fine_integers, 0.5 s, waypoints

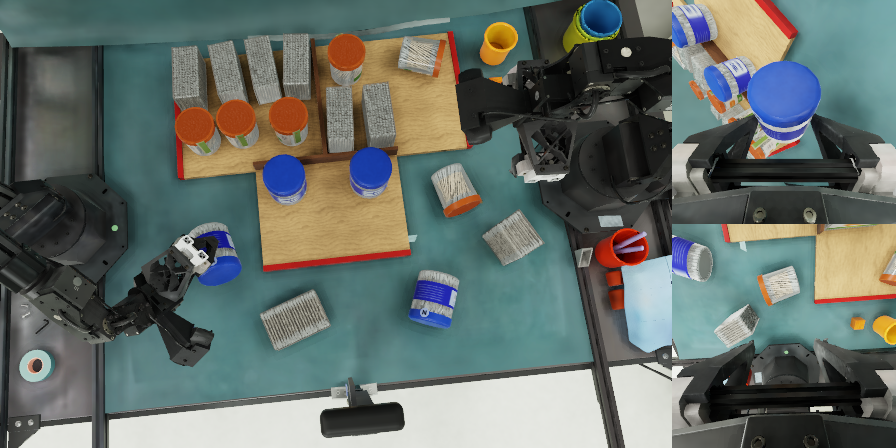R 6 -258 229, 1 7 -100, 100 -2 0, 67. L -81 222 99, 52 -46 -72, -38 63 -67, 62. Camera -236 12 930, 21 -1 -98, -10 -99 -1
583,-25826,22919,-22174,-21637,-776,6654,-8098,22170,9863,-8010,24848,-8961,6172

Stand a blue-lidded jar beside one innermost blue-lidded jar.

579,-25836,22919,-22155,-21638,-795,6680,-6748,17488,11211,-14104,24616,-15248,3822
